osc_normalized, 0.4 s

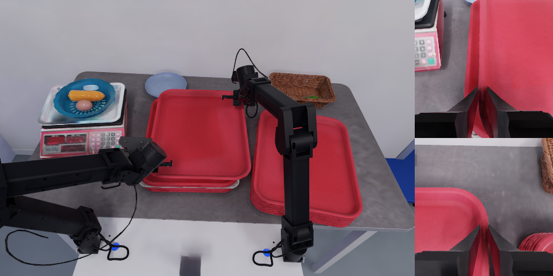R 550 -170 119, 63 1 -78, 2 -100 0, 12. L 241 157 121, 74 2 -67, 2 -100 -1, 12. Camera -273 -23 840, 65 -1 -76, 3 -100 4

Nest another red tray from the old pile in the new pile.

[-0.160, -0.610, 0.073, 0.002, 0.008, -0.072, 1.00, -0.073, -0.532, 0.077, -0.004, -0.001, -0.071, 1.00]
